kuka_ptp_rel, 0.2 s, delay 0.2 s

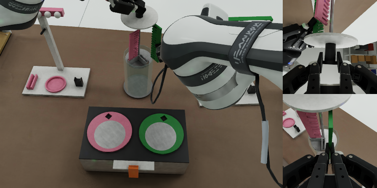R joints 43 0 -2 -125 69 179 -71, 558 -11 257, 59 55 -59, 70 -71 3, 5. L joints -10 0 -14 -106 -57 127 -96, 591 52 362, 19 -79 -58, 97 24 -1, 31. Camera 36 4 733, 59 4 -81, 9 -100 1

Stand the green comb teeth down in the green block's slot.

R: PTP_REL {A1 -6.84, A2 -2.59, A3 5.56, A4 -5.45, A5 -11.81, A6 0.97, A7 8.40}
R: GRIP(0.0)
L: PTP_REL {A1 0.02, A2 0.00, A3 0.02, A4 -0.06, A5 -0.05, A6 0.01, A7 0.08}
L: GRIP(0.0)
